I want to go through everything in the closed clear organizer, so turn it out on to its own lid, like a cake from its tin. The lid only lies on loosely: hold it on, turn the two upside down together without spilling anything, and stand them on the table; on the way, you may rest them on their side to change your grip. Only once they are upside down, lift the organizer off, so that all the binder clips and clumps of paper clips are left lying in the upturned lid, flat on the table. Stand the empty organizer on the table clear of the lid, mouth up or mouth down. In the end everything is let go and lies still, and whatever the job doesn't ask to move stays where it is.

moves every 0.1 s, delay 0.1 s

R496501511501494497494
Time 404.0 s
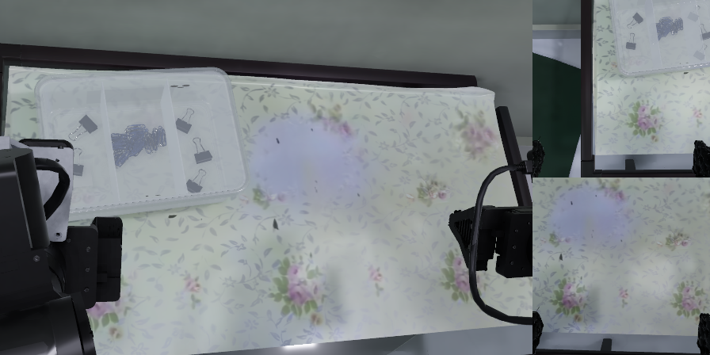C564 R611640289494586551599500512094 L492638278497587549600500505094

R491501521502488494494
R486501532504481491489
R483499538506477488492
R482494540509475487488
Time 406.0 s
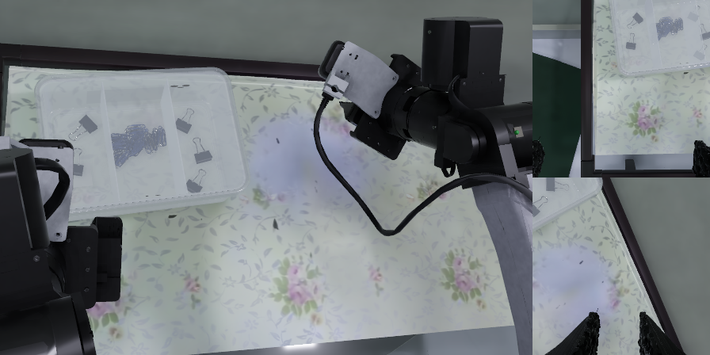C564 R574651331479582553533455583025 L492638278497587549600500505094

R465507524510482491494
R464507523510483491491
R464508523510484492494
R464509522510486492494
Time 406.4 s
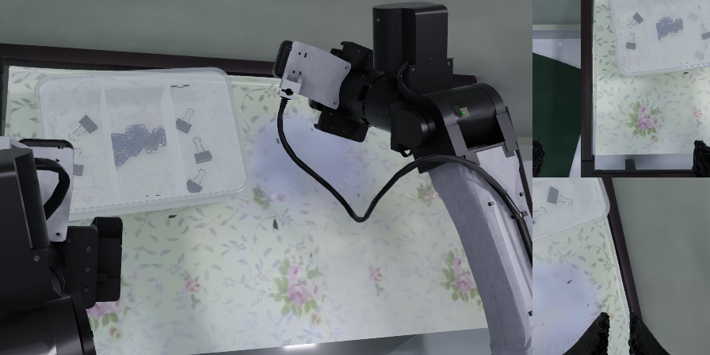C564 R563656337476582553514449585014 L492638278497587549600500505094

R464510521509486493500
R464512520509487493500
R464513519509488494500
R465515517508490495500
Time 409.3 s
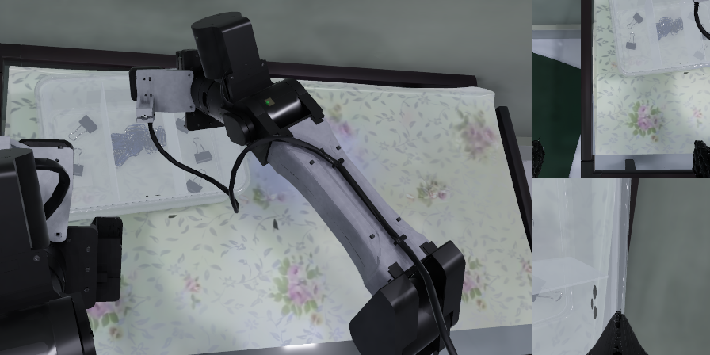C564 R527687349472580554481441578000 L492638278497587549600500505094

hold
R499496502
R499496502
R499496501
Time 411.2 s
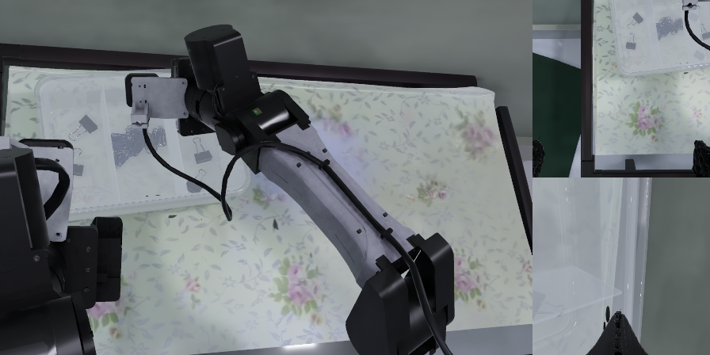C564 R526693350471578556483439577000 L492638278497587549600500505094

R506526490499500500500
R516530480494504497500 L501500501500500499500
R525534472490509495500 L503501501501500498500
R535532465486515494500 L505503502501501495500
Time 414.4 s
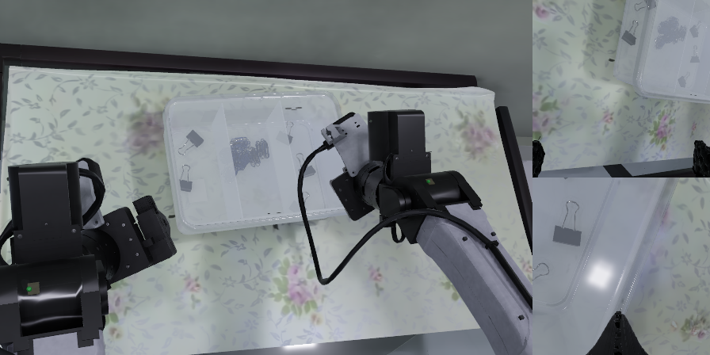C564 R598694319513589544578464551000 L515671287541581542577445532094

R545517462487501497500 L537511520503495486500
R544517462487501497500 L538510518502495486500
R542517463487501497500 L539508518502496486500
R538516464487501498500 L541506516503497486500
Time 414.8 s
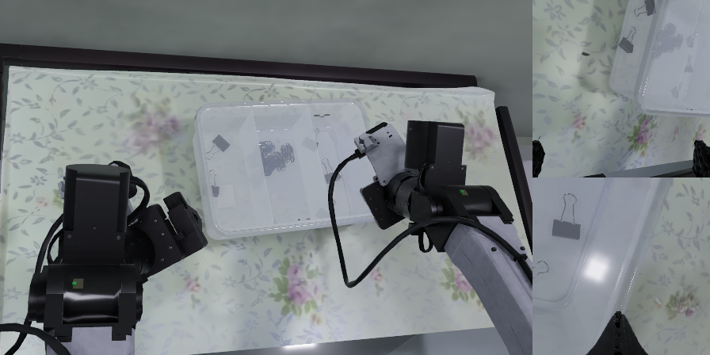C564 R610694317515589543580463548000 L526677290547577543570438535094

R534515465487501498500 L542505515503497486500
R527515465487501499500 L543503513503498485500
R521515464486500499500 L544501512504499485500
R515510465485500499500 L544498511505499485500
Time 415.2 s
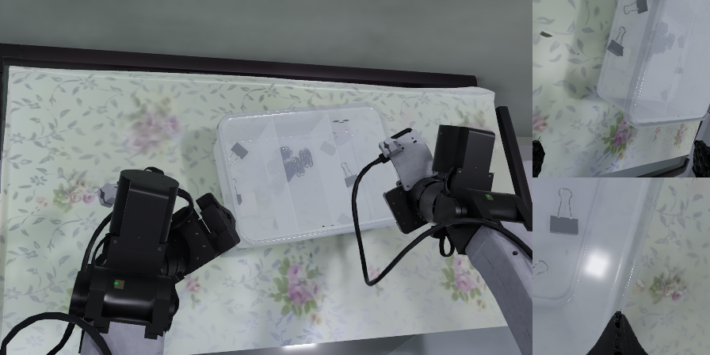C564 R618694315517589541581463546000 L538681292554572543562431537094

R512505467485499499500 L545496510505500485500
R510497471485500499500 L546491510506501484500
R510489477487501499500 L546489510507502484500
R503482495492500499500 L545484510510504485500
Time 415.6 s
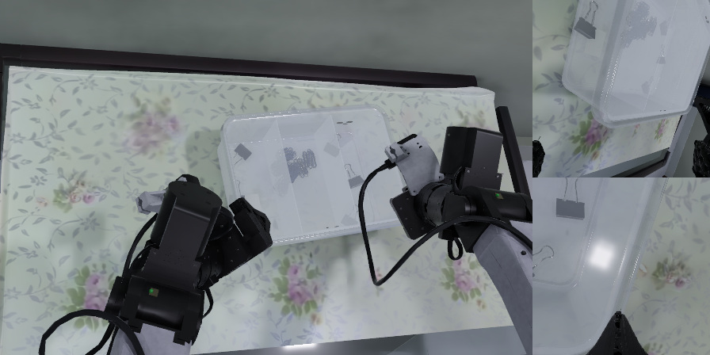C564 R620693312517592535581467547000 L551683293562565544554424536094

R497480508495499499500 L544480511512505486500
R494489512495499499500 L540485515511504488500
R493498510494500499500 L537493517510503490500
R493505504493500499500 L529506517507502494500
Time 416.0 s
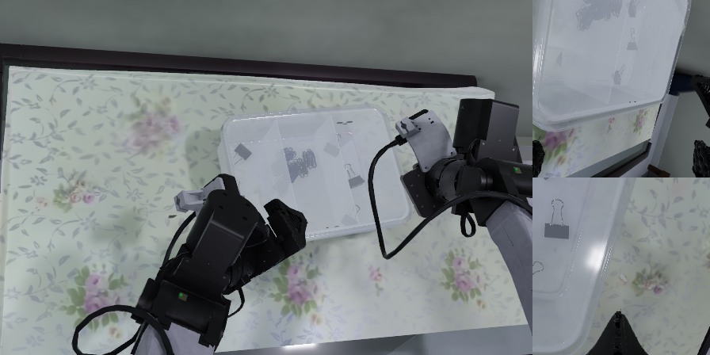C564 R620686319517591537581466547000 L563681294570555545547417529094

R496507499493500499500 L522512516505501496500
R499506496494501499500 L516512515504499498500
R500505494494501499500 L512509513504499498500
R499504494495501499500 L510505510504499499500
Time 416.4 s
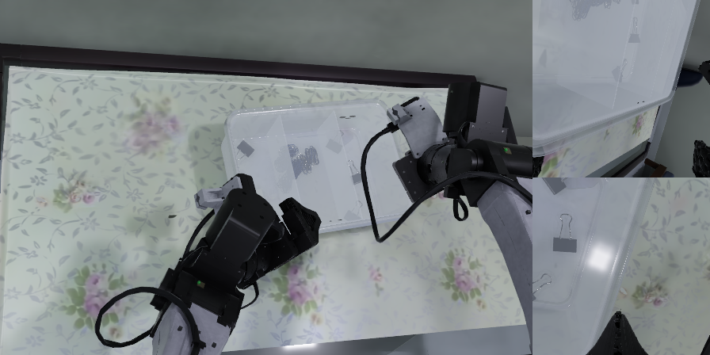C564 R618687323517592536581466548000 L570688297573554543546416528094

R499504493495500499500 L508504509504499499500
R500504492495500499500 L506503508504499500500
R501504493495500499500 L506504507503499500500
R501504493495500499500 L506504506
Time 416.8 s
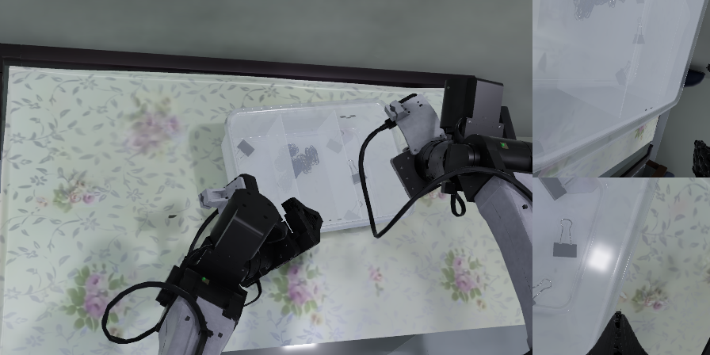C564 R618687324517592535581466548000 L571691298573554543546416528094

R500505492495500499500 L506504505
R500505492495500499500 L506504505502499500500
R500504491495500499500 L505502505
R501504491495501499500 L504501504
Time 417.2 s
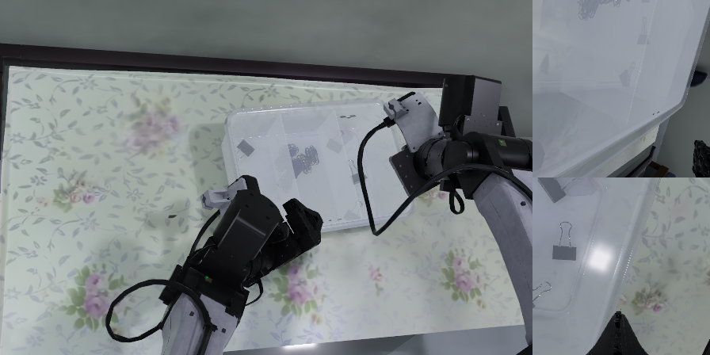C564 R617687325517592535581467549000 L572693298572555542546416529094

R501503491495501499500 L503498505
R501503490495501499500 L503497505503499499500
R501503490495500499500 L503497505503499499500
R501503491496500499500 L503497505503499499500
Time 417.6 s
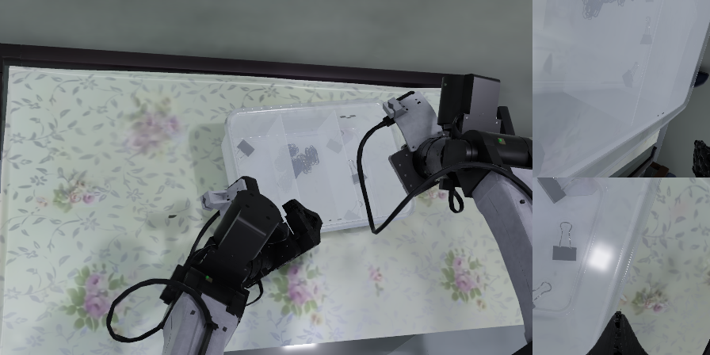C564 R617687325517592535581467548000 L572694298572555542547417529094

R501502493497500499500 L503498504
R501501496 L502498502
R500501498 L501499501
hold
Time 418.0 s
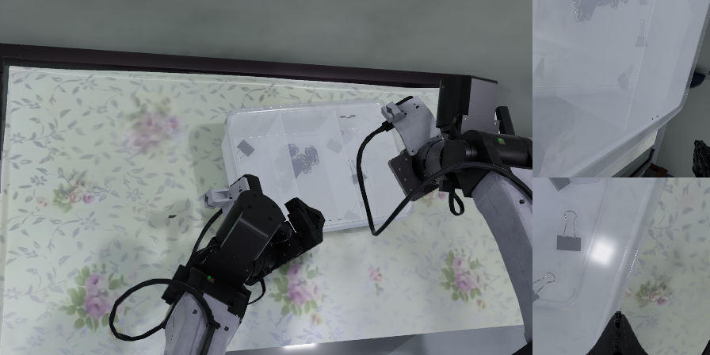C564 R617688323518593531581468549000 L573693299572553544546415528094

hold
hold
hold
R500502490493501504500 L500500500499497501500
R499503479485503507500 L500499501499494501500
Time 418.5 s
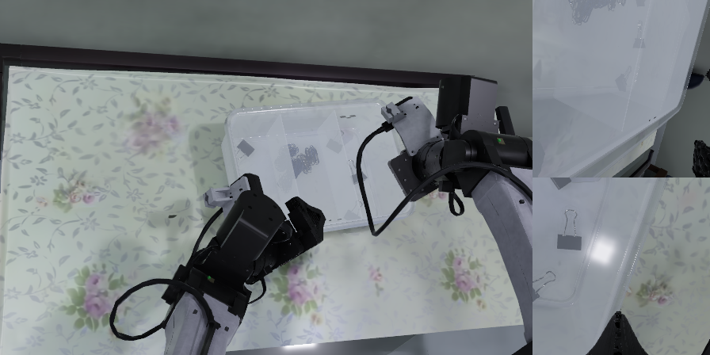C564 R617688323518593531581468550000 L573693299572553544545415527094

R498502472480505511500 L499498502499491502500
R496503465476507513500 L497497503499490501500
R498507464476509515500 L495495505499488501500
R497510466477511516500 L494493506500487501500
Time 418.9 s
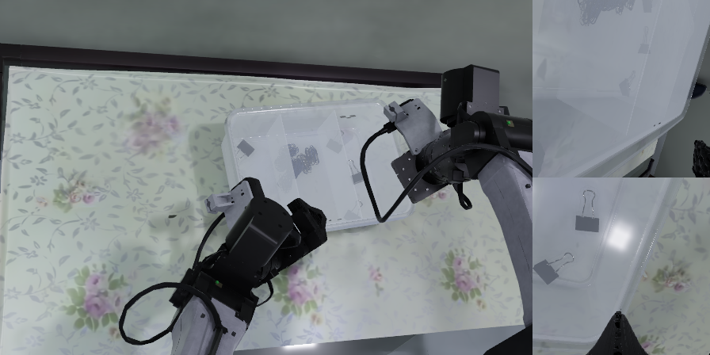C564 R617688318513598516584480551000 L574694299568556548545417532094

R498515474482512514500 L495491506501487501500
R499516483487513511500 L496490505501488501500
R499514489492512508500 L496488505501488500500
R499511494496511507500 L496487505502489500500
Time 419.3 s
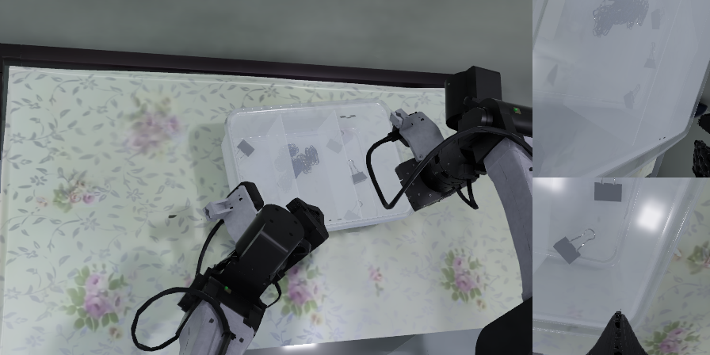C564 R617692312505600500590495544000 L573696300561558554544419539094

R499510494497511506500 L496485505502491499500
R499512493497510505500 L496484506503493499500
R502514490497511505500 L496483506503495499500
R505516487497511505500 L497483506503496499500
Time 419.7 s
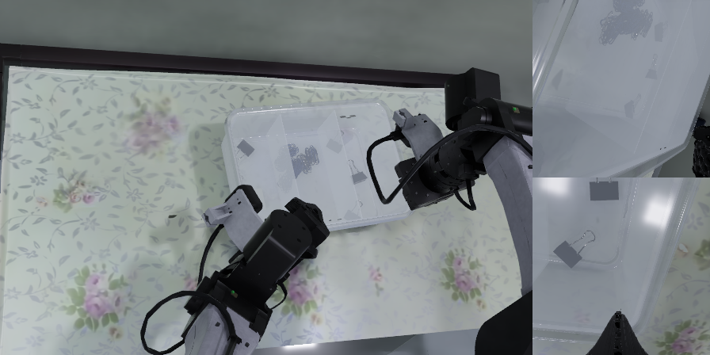C564 R617693312503600499593497536000 L573696301556559557541420543094

R506514482498513505500 L499483505503499499500
R505509480499513504500 L501483505503501498500
R504508470498514503500 L499483506503503498500
R504507461496515503500 L496483508503505498500
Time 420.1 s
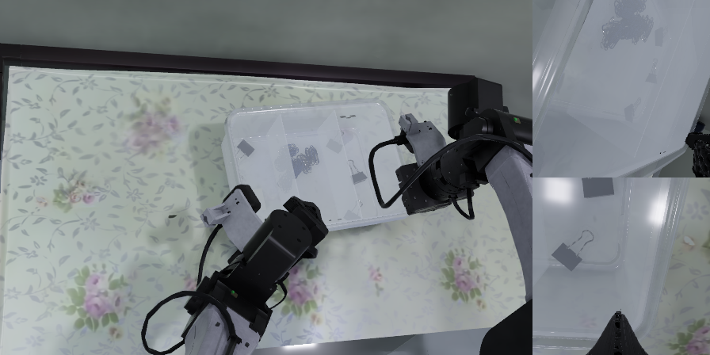C564 R617695310501600501596499527000 L572696301555560558541420543094

R501507452494516503500 L495484511503506499500
R497506448493516504500 L494484513503508499500
R492506446493516504500 L497485516503509499500
R488505444492516504500 L498487518502510499500
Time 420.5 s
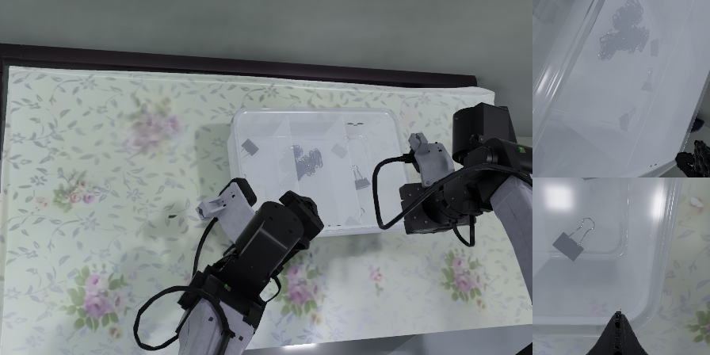C564 R617695301501600503599498514000 L570695303557559557542419541094

R484505445492516504500 L500490521501510500500
R481505446493517504500 L500492522501510500500
R474504448493517504500 L503494523501511500500
R470504450493518504500 L506495523500511500500
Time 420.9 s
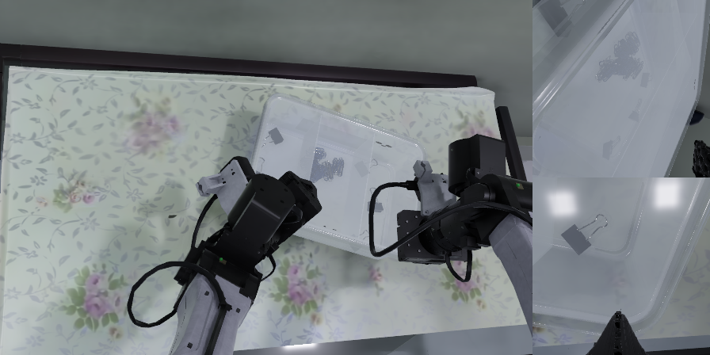C564 R614695289501600503600499499000 L570694310561558554543418538094

R467504455493519504500 L511495524500512500500
R465504458493519504500 L515494525500512500500
R465504463493517505500 L517493526500511499500
R465504466493515505500 L518493526500511499500
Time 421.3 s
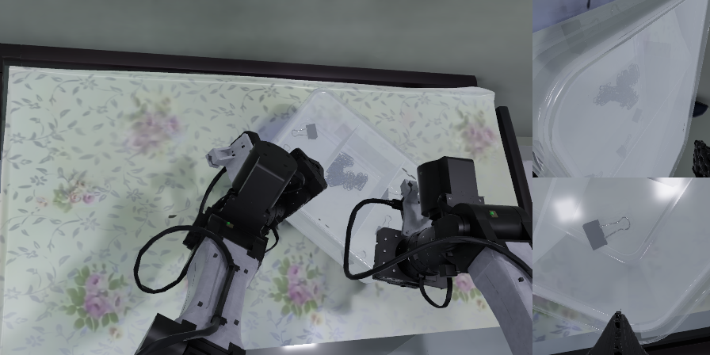C564 R604695282502600503599499485000 L574694318564558550547419535094

R475502469492511504500 L514493517500509499500
R483500470490506504500 L509493509501509498500
R493493477491504504500 L501494498500507499500
R498486485492502504500 L496495495499505499500
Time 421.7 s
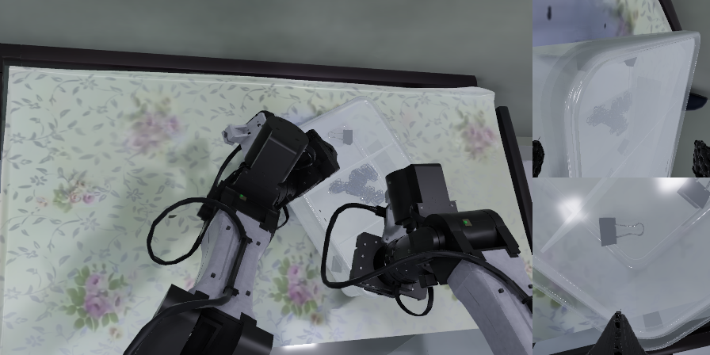C564 R597695278501600501597499477000 L578693324567557547548418531094

R505480496495499501500 L494495492499504499500
R511477507498496499500 L493496489499504499500
R519482515499492496500 L493496486499504499500
R527486517499489494500 L493491485500504498500
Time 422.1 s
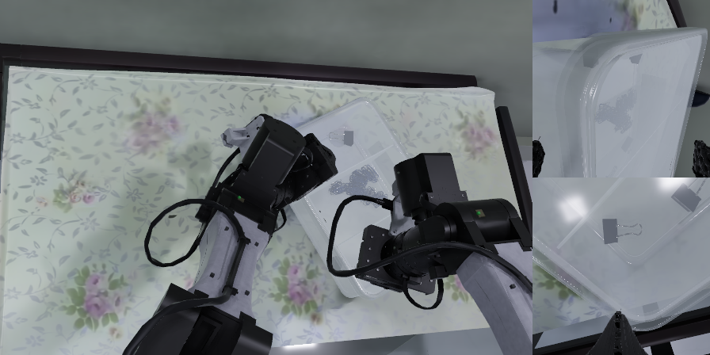C564 R598689281501600501597499478000 L578695322568558545549419532094

R531490520500486491500 L495484485502504497500
R532492523501483490500 L497478485504504497500
R530494526502481489500 L498475485506504496500
R529496529503479489500 L500474486506504496500
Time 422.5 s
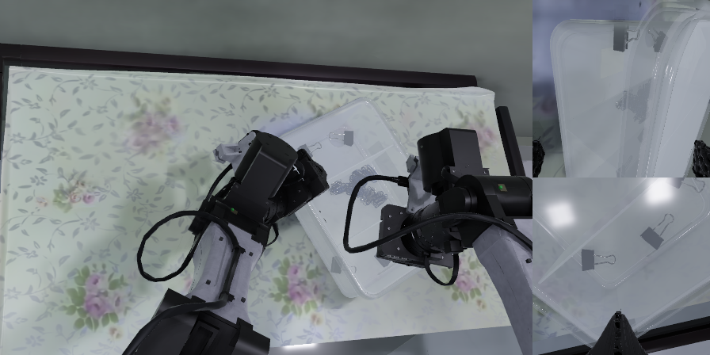C564 R606686289508600504599493488000 L576699317567561543550420534094

R527497533505478489500 L502476485506504496500
R526497537506477489500 L502477485506504495500
R522497541507476491500 L504478483506504495500
R519497543508475492500 L505479481506505495500
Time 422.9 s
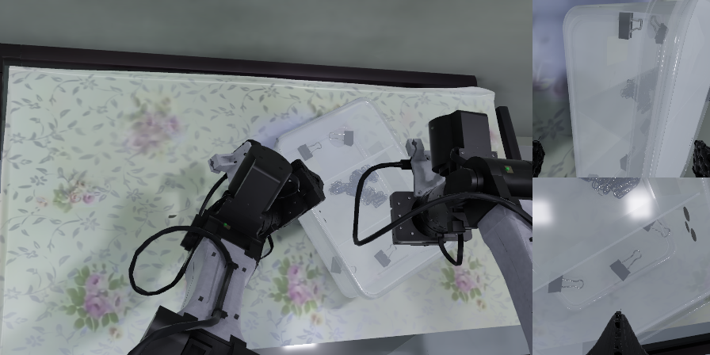C564 R613686297516598509598483507000 L574698313568559543549420533094

R515499545508474494500 L507478482506505495500
R512499545508475494500 L506478484505504495500
R509499535507481496500 L506477490505504495500
R508498532507483496500 L505478491505503495500
